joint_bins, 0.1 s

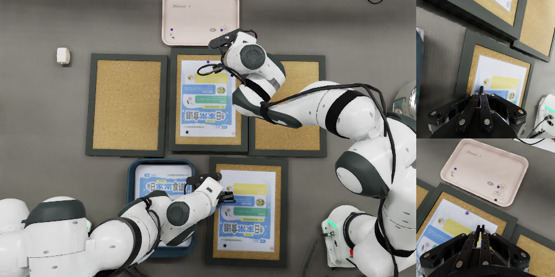R joints 25 43 13 -96 -21 154 27, 600 -71 68, 25 16 -95, 43 -90 -4, 9. L joints -76 31 -10 -133 -36 191 -57, 111 -67 26, 8 -42 -90, 17 -89 43, 0. Camera 209 -1 1267, 9 0 -100, 0 -100 0

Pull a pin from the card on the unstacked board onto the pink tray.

127 132 128 135 129 127 125 1 128 128 128 128 128 128 128 0
